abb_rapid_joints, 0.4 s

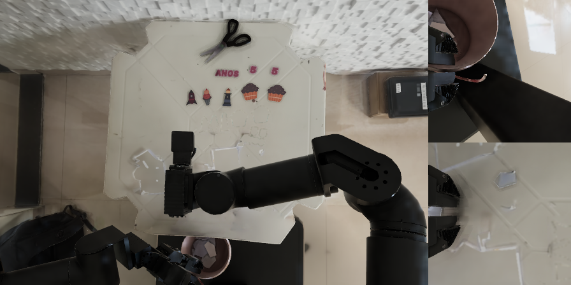R joints -79 -8 106 -107 -161 -14 -76, 263 103 14, 1 0 -100, 1 -100 0, 12. L joints -14 73 -77 -141 -1 27 -46, 2 94 -35, -45 -51 -73, -87 44 22, 10. Camera 315 -4 895, 7 6 -100, 2 -100 -5
T_ROB_R: MoveAbsJ [-79.0,-8.4,106.5,-107.5,-161.3,-13.7,-76.3], vmax, fine, tool0;
T_ROB_R: g_MoveTo 12.4;
T_ROB_L: MoveAbsJ [-13.8,72.6,-77.3,-141.1,-1.1,26.7,-46.5], vmax, fine, tool0;
T_ROB_L: g_MoveTo 10.2;

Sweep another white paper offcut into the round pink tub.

T_ROB_R: MoveAbsJ [-78.9,-8.6,106.5,-107.4,-161.2,-13.7,-76.3], vmax, fine, tool0;
T_ROB_R: g_MoveTo 11.7;
T_ROB_L: MoveAbsJ [-13.2,76.9,-76.8,-140.1,0.3,21.5,-44.8], vmax, fine, tool0;
T_ROB_L: g_MoveTo 0.0;
